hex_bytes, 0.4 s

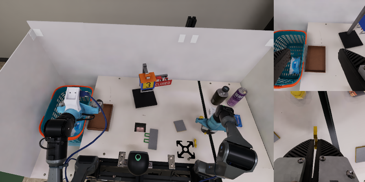R 415 895 336, 0 100 0, 94 0 -34, 5. L -224 625 372, 6 63 78, 100 -3 -5, 97. Camera 952, 1 82 57, 100 -1 0

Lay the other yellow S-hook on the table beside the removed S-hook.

7F58048BB8076F9809FFF800800800800800800000
